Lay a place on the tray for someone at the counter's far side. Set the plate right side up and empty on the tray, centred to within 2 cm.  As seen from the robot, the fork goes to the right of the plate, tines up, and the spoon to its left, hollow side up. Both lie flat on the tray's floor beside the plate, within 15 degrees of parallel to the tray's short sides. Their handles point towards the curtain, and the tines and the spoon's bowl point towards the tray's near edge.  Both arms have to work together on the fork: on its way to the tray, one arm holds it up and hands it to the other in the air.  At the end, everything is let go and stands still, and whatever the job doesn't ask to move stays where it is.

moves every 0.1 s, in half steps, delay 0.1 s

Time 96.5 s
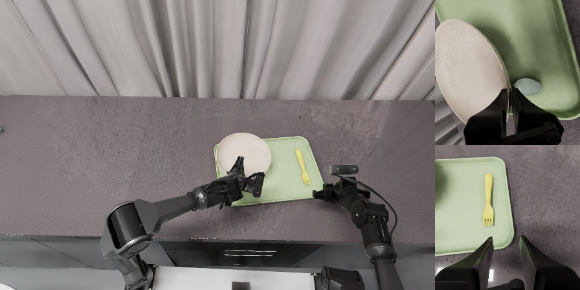C555 R593693346502574567600497501034 L519702357516582554472557422005

R563452511505508510500 L585496479502524498496
R545464514507506512500 L565494482502520498496
R523482521505504512500 L559510485502518498496
R507498526505504514500 L557526485502516496496
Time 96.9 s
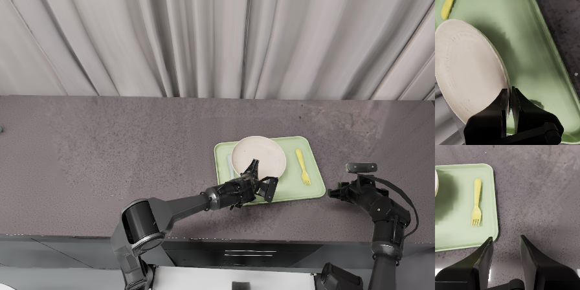C555 R601686343503574567600495500034 L529704355521583552464556425005

R504502528505506514500 L547534487502514496496
R504504530505508516500 L532532490502510494496
R504504530505508516500 L516520495504504494496
R504504530505508516500 L508514496504502494496
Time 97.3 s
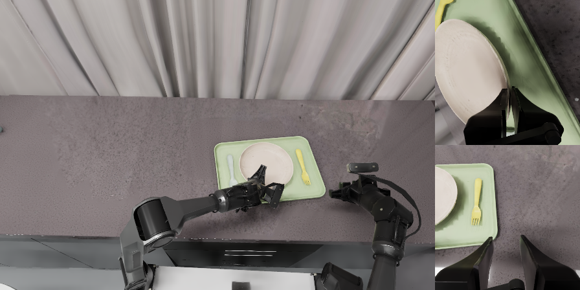C555 R601685343503574567600495501034 L535711353524583550459555427005

R505502526507508514500 L506504496502502496526
R505500520507506510500 L504502494502502498526
R503500512504504504500 L502502492500502500517
R500502504 L502500492
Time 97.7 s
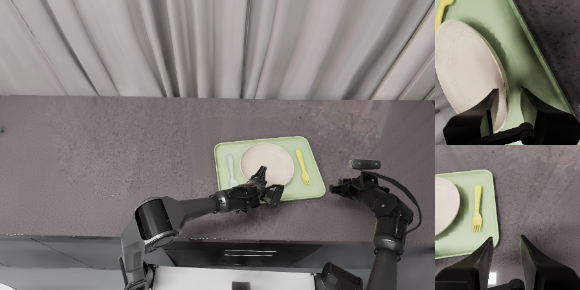C555 R602686347501572569600501497034 L536712354525582551460557428030

L502498492
R498504498 L502496492
R498504498 L500496494
R498504498 L493480484
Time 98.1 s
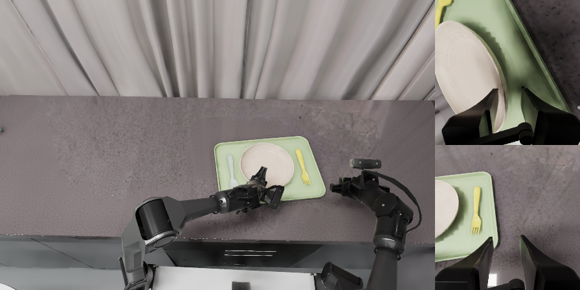C555 R602685347501572569600501497034 L536712353525582551459557428030

R498504498 L489462477
L484436471502498496500
L480428469
L478434473502498500500
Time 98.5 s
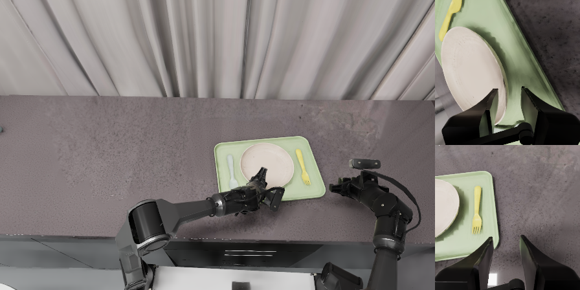C555 R602686347501572569600501497034 L534705349527581552460558429030

L485442481502500500510
L489450489504500500510
L494456492504500500505
L496462494
